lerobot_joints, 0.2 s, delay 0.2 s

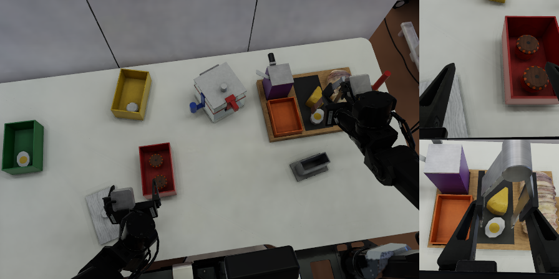R joints 9 89 -54 -4 -6 4, 393 -287 175, 85 1 -53, 2 -100 2, 46. L joints -46 79 -15 -31 42 -24, 259 224 93, 89 1 -45, 1 -100 1, 96. Camera 71 65 922, 32 -5 -95, -15 -99 0
{"right_j1.pos": 9.0, "right_j2.pos": 88.9, "right_j3.pos": -54.0, "right_j4.pos": -4.4, "right_j5.pos": -6.0, "right_j6.pos": 3.9, "right_grip.pos": 48, "left_j1.pos": -46.2, "left_j2.pos": 78.5, "left_j3.pos": -14.6, "left_j4.pos": -31.1, "left_j5.pos": 42.0, "left_j6.pos": -23.8, "left_grip.pos": 99}

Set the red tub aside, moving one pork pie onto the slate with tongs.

{"right_j1.pos": 9.0, "right_j2.pos": 88.9, "right_j3.pos": -54.0, "right_j4.pos": -4.4, "right_j5.pos": -6.0, "right_j6.pos": 3.9, "right_grip.pos": 45, "left_j1.pos": -55.4, "left_j2.pos": 84.5, "left_j3.pos": -18.6, "left_j4.pos": -27.8, "left_j5.pos": 48.5, "left_j6.pos": -30.5, "left_grip.pos": 100}
